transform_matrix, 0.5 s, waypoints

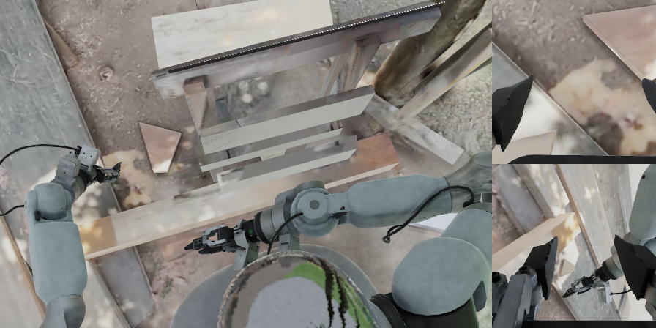R 226 104 395, 11 86 -50, 29 46 84, 49. L 588 271 148, 47 -38 -80, -69 -72 -6, 91. Camera 122 25 1492, 22 -8 -97, -36 -93 0
right matrix: -0.950 0.294 0.107 0.226 0.238 0.456 0.858 0.104 0.203 0.840 -0.503 0.395; gripper: 0.049
left matrix: 0.554 -0.688 0.469 0.588 -0.575 -0.723 -0.382 0.271 0.602 -0.058 -0.796 0.148; gripper: 0.091

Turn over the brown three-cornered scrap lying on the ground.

right matrix: -0.948 0.302 0.104 0.226 0.239 0.454 0.858 0.104 0.212 0.838 -0.502 0.394; gripper: 0.050
left matrix: 0.783 -0.464 0.415 0.596 -0.365 -0.882 -0.297 0.182 0.504 0.081 -0.860 0.138; gripper: 0.092
